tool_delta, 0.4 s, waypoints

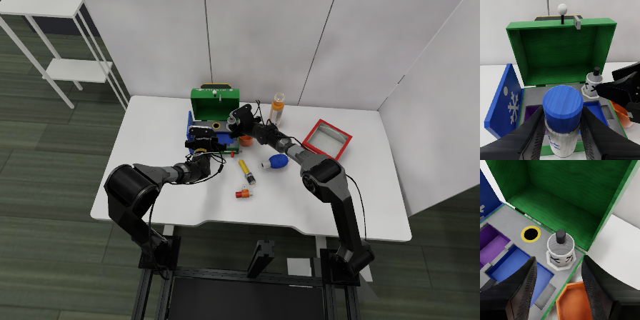R 2 855 629, -48 62 62, 80 2 60, 47. L -98 807 540, 9 44 89, 100 -1 -9, 34. Camera 961, 2 88 48, 100 -2 0

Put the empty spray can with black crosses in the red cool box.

R501501517500500498501 L500499500499499500467
